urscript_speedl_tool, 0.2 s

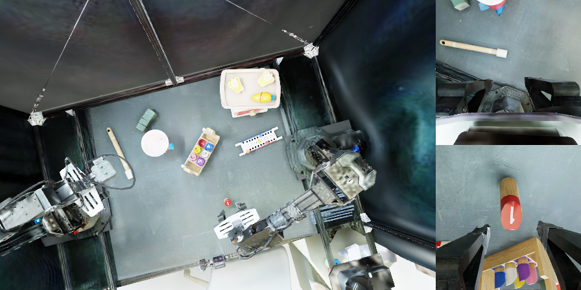R 48 900 -152, -13 96 24, -91 -2 -42, 45. L -358 750 -58, 8 100 6, 61 0 -80, 45. Camera 1002, 0 100 9, 100 0 0

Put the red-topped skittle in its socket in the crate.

speedl(in_tool([-0.031, -0.005, -0.012, -0.22, 0.46, -1.19]), a=5) # right
rq_move(61) # right
speedl(in_tool([0.000, 0.000, 0.000, 0.00, 0.00, 0.00]), a=5) # left
rq_move(61) # left
